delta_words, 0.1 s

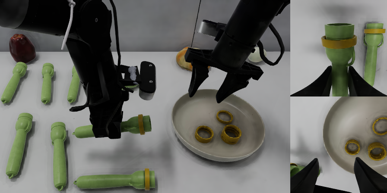R 127 307 342, -27 96 -5, 96 26 -3, 52. L -52 344 279, 14 99 -3, 1 -4 -100, 21. Camera 429, 1 68 73, 100 -1 0

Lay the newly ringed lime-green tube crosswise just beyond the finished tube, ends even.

R right 33 down 16 near 7 tipaway 1 cw 1 tipright 7 close 1 L right 2 down 14 near 14 tipaway 1 ccw 1 tipleft 7 close 16
